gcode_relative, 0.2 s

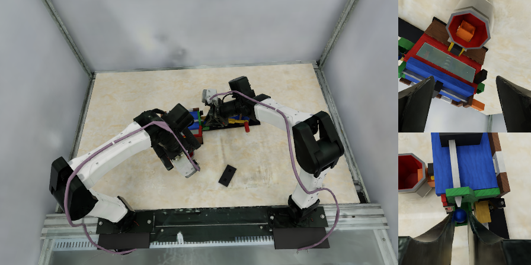R 342 0 137, 7 88 -47, 100 -6 4, 17. L 230 108 171, 17 -20 -97, -52 82 -26, 79. Camera -194 7 963, 51 2 -86, -2 -100 -4

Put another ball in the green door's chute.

T1 G91 G1 X0.0 Y0.3 Z0.2 A0.0 B0.0 C0.0 S2.6
T2 G91 G1 X-0.4 Y0.2 Z-0.1 A0.0 B0.0 C0.0 S79.5
